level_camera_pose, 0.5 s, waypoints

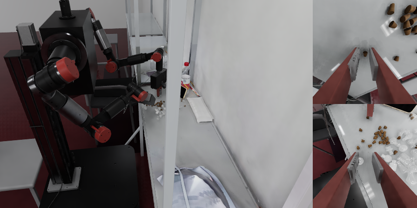R -54 791 1182, 23 75 62, 94 0 -34, 22. L 23 815 1342, 1 100 0, -55 0 -84, 16. Camera 844, 0 56 83, 100 0 0
R486698546523575562594500466022 L506704585501600500445500416016

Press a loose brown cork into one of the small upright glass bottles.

R485698546523575562594500466022 L506704585501600500445500416015
